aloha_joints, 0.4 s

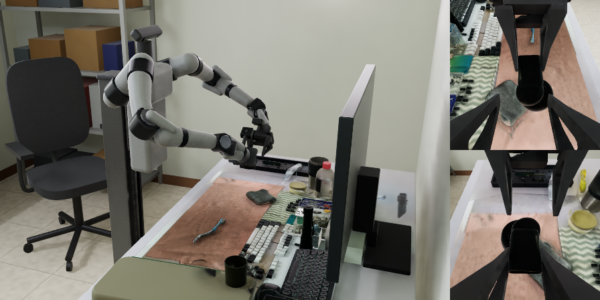R joints -43 45 -66 -107 31 11 -35, 388 58 166, -1 83 -56, 100 1 0, 35. L joints -19 70 -32 -116 29 1 -59, 397 121 177, -1 -83 -56, -100 1 0, 56. Camera 936 -1643 863, -33 88 -34, 93 35 0
[-0.323, 1.214, -0.558, -2.028, 0.498, 0.017, -1.034, 0.63, -0.747, 0.786, -1.147, -1.869, 0.539, 0.188, -0.606, 0.39]

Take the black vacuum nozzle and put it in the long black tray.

[-0.318, 1.177, -0.574, -2.032, 0.473, 0.043, -1.013, 0.64, -0.747, 0.786, -1.147, -1.869, 0.539, 0.188, -0.606, 0.00]
